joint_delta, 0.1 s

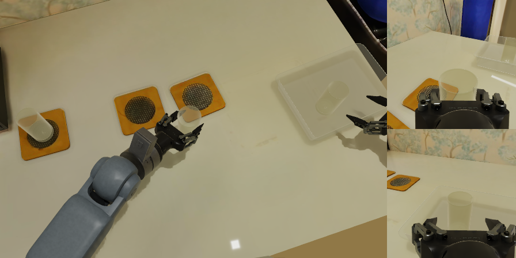R joints -11 -1 -67 86 77 25 -26, 454 -465 120, 76 44 -47, 50 -87 0, 90. L joints 43 -44 11 -112 -41 29 7, 495 10 151, 57 -67 -47, -77 -64 0, 62. Camera 128 82 976, 38 -8 -92, -20 -98 0

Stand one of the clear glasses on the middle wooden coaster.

L499501499502500496501487
